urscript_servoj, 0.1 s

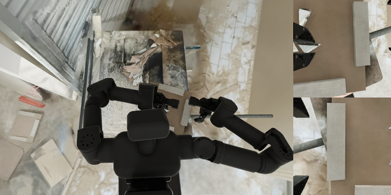R joints 82 -73 -64 -153 -18 59 52, 237 -331 37, 5 16 -98, 95 -30 0, 108. L joints -69 11 -80 -125 37 89 -35, 246 -124 51, -12 -33 -94, -94 33 0, 22. Camera -17 -7 1164, 30 0 -95, -2 -100 -1
servoj([1.4283, -1.2659, -1.1135, -2.6667, -0.3184, 1.0238, 0.9010]) # right
rq_move(0) # right
servoj([-1.2022, 0.1859, -1.3998, -2.1862, 0.6396, 1.5503, -0.6022]) # left
rq_move(203) # left

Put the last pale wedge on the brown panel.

servoj([-1.1902, 0.1783, -1.4160, -2.1725, 0.6288, 1.5374, -0.5913]) # left
rq_move(255) # left
